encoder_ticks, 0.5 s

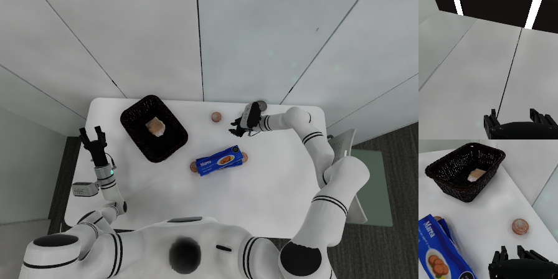R joints 44 86 -128 -49 -71 -55 102, 427 -145 98, 19 58 -79, 96 -29 1, 20. L joints -8 -120 -45 -8 115 108 -30, 342 382 269, 83 18 52, -1 -94 34, 62. Camera 122 -55 958, 28 2 -96, 3 -100 -1
2554,3022,596,1493,1244,1417,3210,20,1960,685,1532,1959,3359,3277,1707,62

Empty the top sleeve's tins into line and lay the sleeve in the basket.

2558,2973,617,1557,1283,1236,3000,19,1960,685,1532,1959,3359,3277,1707,62
